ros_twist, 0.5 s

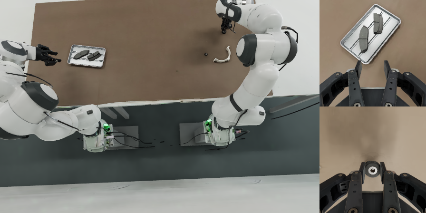R 621 -476 49, -3 1 -100, 100 8 -3, 30. L 402 575 149, 27 -46 -85, -88 -47 -3, 50. Camera -177 -17 1162, 24 0 -97, -5 -100 -1

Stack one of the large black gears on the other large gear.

right_twist: {linear: {x: -0.003, y: -0.012, z: -0.023}, angular: {x: 0.00, y: 0.00, z: -0.03}}
right_gripper: {position: 0.000}
left_twist: {linear: {x: -0.001, y: 0.001, z: -0.001}, angular: {x: 0.00, y: 0.00, z: 0.00}}
left_gripper: {position: 0.050}
